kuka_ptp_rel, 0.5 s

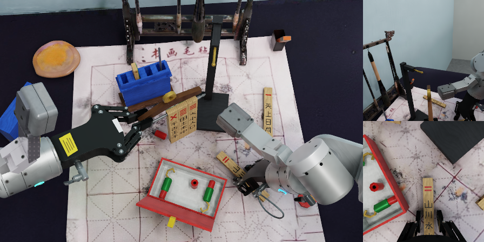R joints 62 45 -89 -106 98 48 -37, 397 -88 17, 28 24 -93, 65 -76 0, 27. L joints -99 71 125 -114 -76 -13 -18, 427 92 244, 43 -87 -23, -90 -45 -1, 8. Camera 164 52 808, 41 -3 -91, -6 -100 0

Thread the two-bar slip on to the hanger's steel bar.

R: PTP_REL {A1 0.12, A2 -0.43, A3 -0.48, A4 0.63, A5 -0.49, A6 -0.30, A7 0.39}
R: GRIP(0.0)
L: GRIP(0.0)
